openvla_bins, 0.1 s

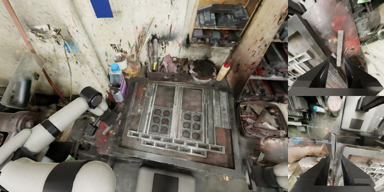R 434 313 552, 11 50 86, -99 1 12, 28. L -171 129 738, 9 51 85, -80 -47 37, 39. Camera 735, -10 -50 -86

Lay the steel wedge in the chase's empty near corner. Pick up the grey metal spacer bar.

129 132 129 126 128 128 82 127 128 130 128 129 129 114
